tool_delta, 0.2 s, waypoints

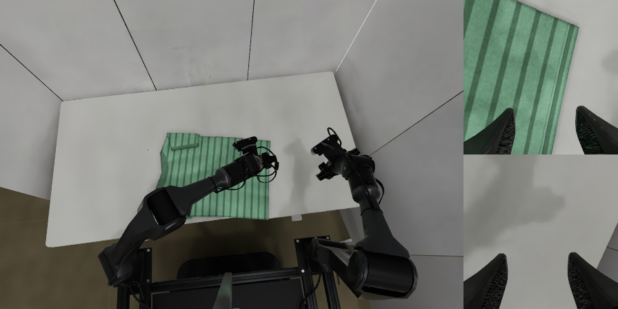R 324 827 272, 6 93 35, 81 -25 53, 49. L 91 898 297, 22 91 34, 94 -29 17, 50. Camera 983, 0 94 34, 100 0 0

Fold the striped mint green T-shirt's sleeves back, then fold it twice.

R500500500500500500501 L446512526519500531501
